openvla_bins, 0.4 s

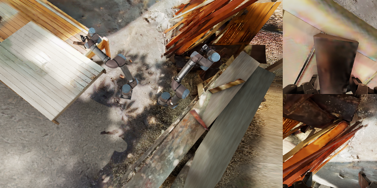R 716 -512 1687, 3 -55 84, -95 24 20, 88. L -753 -707 2135, -46 27 84, -14 92 -37, 63. Camera 1822, 8 -36 -93

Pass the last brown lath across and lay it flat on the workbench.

128 128 128 128 128 128 255 132 123 113 128 127 128 48
